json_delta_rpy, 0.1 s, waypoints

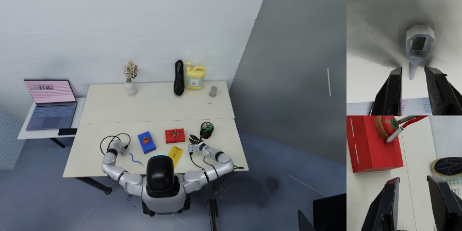R 323 -174 114, 75 56 -34, 49 -14 86, 24. L 338 373 12, 33 48 -81, -82 57 1, 21. Camera -195 -49 1213, 54 -1 -84, -5 -100 -1

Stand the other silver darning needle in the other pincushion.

{"right": {"position": {"x": 0.9, "y": -0.6, "z": -0.6}, "rotation": {"roll": 0.2, "pitch": 0.6, "yaw": 0.4}}, "left": {"position": {"x": -0.8, "y": -1.3, "z": -1.4}, "rotation": {"roll": -0.6, "pitch": 0.6, "yaw": 0.2}}}
